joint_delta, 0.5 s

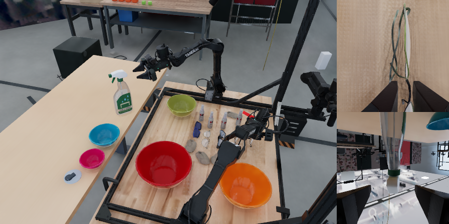R joints -65 97 66 20 -12 -2, 457 -199 287, 77 61 -18, -62 79 1, 73. L joints -23 149 123 -27 -11 -21, -228 -137 39, -8 -62 -78, -100 1 9, 10. Camera -33 887 981, 21 -74 -64, -96 -27 0

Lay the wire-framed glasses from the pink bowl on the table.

R500500500500500500501 L500509490520501500528
